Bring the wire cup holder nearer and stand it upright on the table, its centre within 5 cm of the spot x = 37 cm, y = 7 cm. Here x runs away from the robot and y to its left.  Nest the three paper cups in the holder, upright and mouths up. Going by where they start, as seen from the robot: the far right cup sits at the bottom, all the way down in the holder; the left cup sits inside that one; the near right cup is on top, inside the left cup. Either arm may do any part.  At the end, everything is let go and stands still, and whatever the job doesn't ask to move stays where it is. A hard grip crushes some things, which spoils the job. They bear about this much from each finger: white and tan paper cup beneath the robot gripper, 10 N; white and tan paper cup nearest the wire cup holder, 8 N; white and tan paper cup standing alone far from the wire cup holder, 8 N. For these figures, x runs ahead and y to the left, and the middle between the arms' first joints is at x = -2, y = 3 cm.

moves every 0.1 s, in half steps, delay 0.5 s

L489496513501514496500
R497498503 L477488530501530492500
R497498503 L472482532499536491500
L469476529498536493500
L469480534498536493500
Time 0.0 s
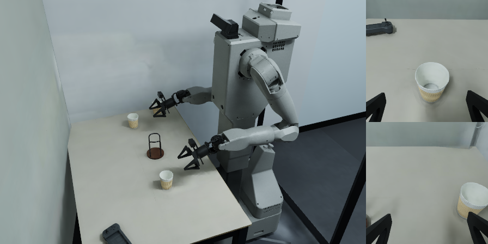C535 R457791694411534469467500595088e610784741 L503793576412537468466500594089e651782633

L470484532496536492500
L470486532496536492500
L470490532497536490500
L469490529494536492500
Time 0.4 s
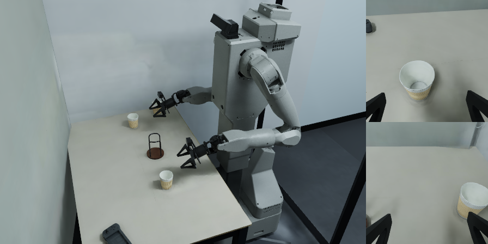C535 R457791694411534469467500595088e610784741 L500793581411543486485499599089e651783622

L469488529494536492500
L469490527494534492500
L467490527494534494500
L467492529494536494500e440476400
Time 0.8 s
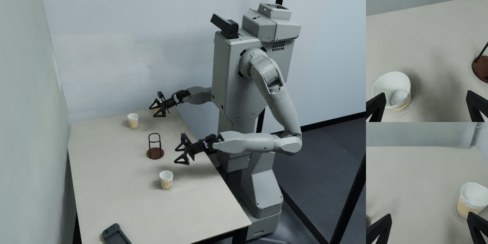C535 R457791694411534469467500595088e610784741 L494791589413548510511499599089e647783604

L467494527492536493500e433472400
L467492522489536494500
L465492522489534494500
L464492525491534495500
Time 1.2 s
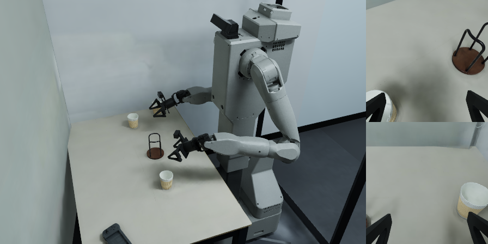C535 R457791694411534469467500595088e610784741 L489790596422554530535498594089e638781586

L464492525491534497500
L464492525488536498500
L462492525488536498500e410468449
L461490527488538498500e405468456
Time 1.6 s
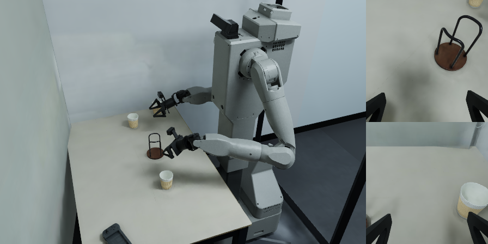C535 R457791694411534469467500595088e610784741 L485790604436560548558498581089e626777569

L460490530488540498500e400468465
L457490532488542498500e395470474
L456490535487544500500e391470483
L456490533487542500500e395472491
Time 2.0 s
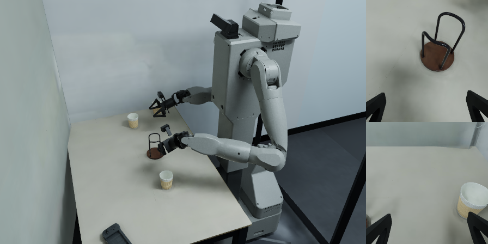C535 R457791694411534469467500595088e610784741 L480791611452565558576497565089e611772559

L458490534489538500500e405476499
L464488530491530501500e420482504
L473488516494516504500
L481492512496512505500
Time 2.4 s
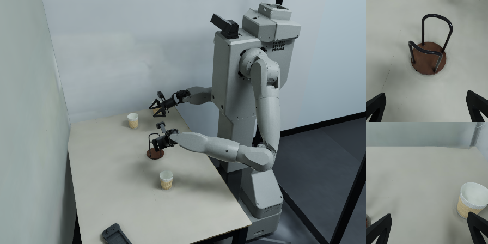C535 R457791694411534469467500595088e610784741 L476791616469570564588497547089e596767553

L491502514496512501500
L490504516496514501500
L485494518497514503500
L484494516497514503500
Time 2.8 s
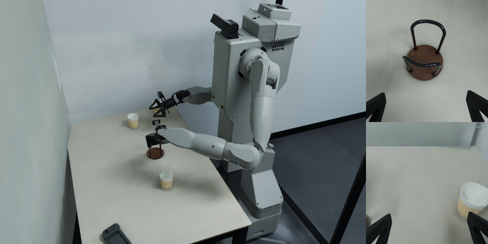C535 R457791694411534469467500595088e610784741 L470791621484574565596498527089e582764553

L487496514495512502500
L492498512497506501500
L495498509
L498500506
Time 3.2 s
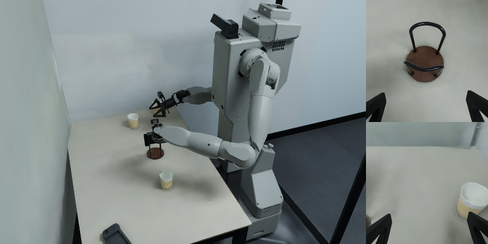C535 R457791694411534469467500595088e610784741 L469791623489575565598498519089e577762553

hold
L501500504
L499500504
L499500504
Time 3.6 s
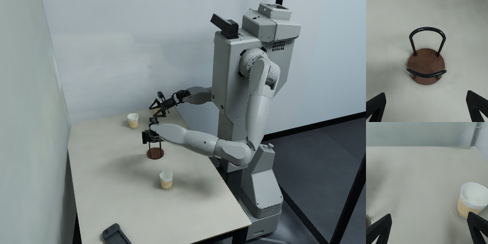C535 R457791694411534469467500595088e610784741 L467790624492577564599499514089e572761554

hold
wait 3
L499516510500506500500
L495534520500512500500
L493552533500514500500
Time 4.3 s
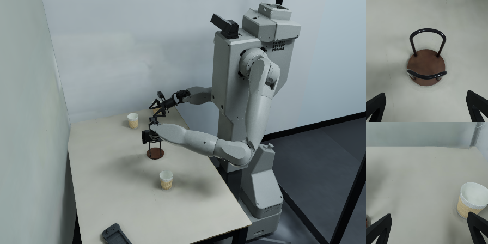C535 R457791694411534469467500595088e610784741 L467790625492576564599499514089e572762555

L491560539500512500500
L494552536500506500500
L496546530
L499534521
L499526515
L501522509
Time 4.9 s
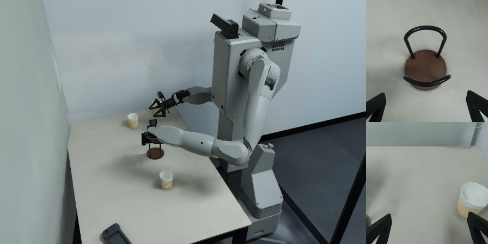C535 R457791694411534469467500595088e610784741 L466798629497577564600499506089e569763557

L501518509
L502510507500500500474
L501506503500500500474
L502504501500500500485
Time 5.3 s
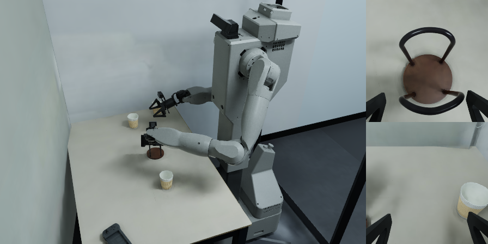C535 R457791694411534469467500595088e610784741 L464805634498577564600500504089e567765562

L502504501500500500493
L502504501500500500493
L502504501500500500493
L500494500
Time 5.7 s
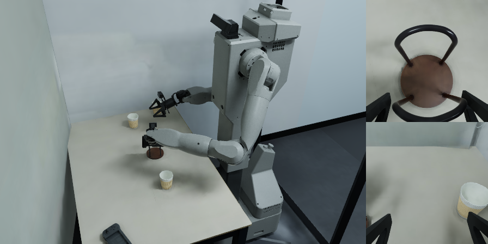C535 R457791694411534469467500595088e610784741 L464807635498577564600500504074e567766563

L502484501
L501468498
L500454500
L500464500
L492474497
L495486496
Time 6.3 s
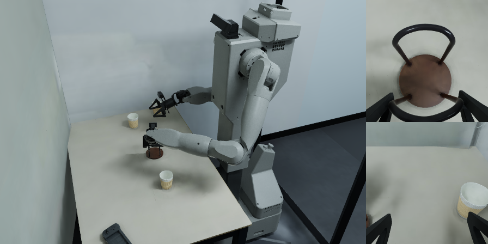C535 R457791694411534469467500595088e610784741 L464807635498577564600500504071e567766563

L498490499
L498490499
L498490499
L498492499
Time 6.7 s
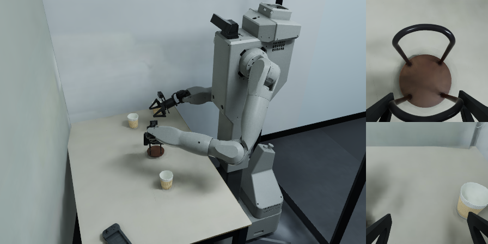C535 R457791694411534469467500595088e610784741 L466804636499577563600499503071e567766562

L496494499
L497496497
hold
hold
hold
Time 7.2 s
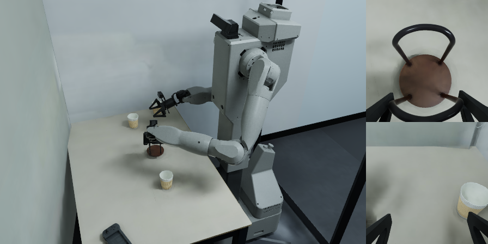C535 R457791694411534469467500595088e610784741 L466803636498577564600499503071e567765562

hold
R486506510503488492500 L515502495501498498490
R469510521506476483500 L529500489500496500490
R454510535510470482500 L549502481500494500490
